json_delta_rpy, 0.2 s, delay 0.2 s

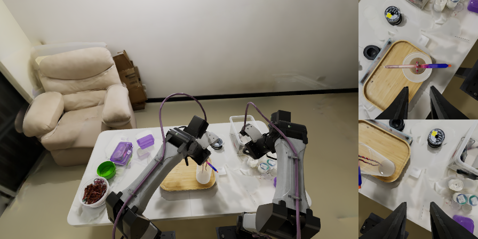R 259 -246 303, 39 22 -89, 47 -88 -1, 28. L 254 -47 300, 28 -41 -87, -82 -57 1, 26. Camera -109 57 893, 70 -2 -71, -6 -100 -3

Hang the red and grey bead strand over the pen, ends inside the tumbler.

{"left": {"position": {"x": -0.5, "y": 0.1, "z": 0.7}, "grip": 0.29}}
